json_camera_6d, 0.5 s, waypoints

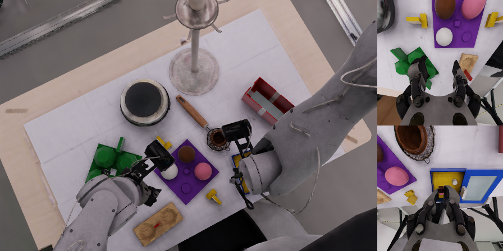R 156 111 971, -3 8 100, 96 -29 5, 11. L -104 146 935, 22 -3 98, 69 71 -13, 59. Camera 1024, 0 -18 -98
{"right": {"position": [0.156, 0.111, 0.971], "rotation": [-0.290, -0.955, 0.063, 0.957, -0.287, 0.054], "gripper": 0.011}, "left": {"position": [-0.104, 0.146, 0.935], "rotation": [0.690, -0.702, -0.175, 0.691, 0.711, -0.129], "gripper": 0.059}}

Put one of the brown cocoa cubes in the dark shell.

{"right": {"position": [0.121, 0.069, 0.961], "rotation": [0.021, -1.000, 0.012, 1.000, 0.021, -0.013], "gripper": 0.007}, "left": {"position": [-0.104, 0.146, 0.935], "rotation": [0.689, -0.703, -0.175, 0.692, 0.710, -0.130], "gripper": 0.060}}
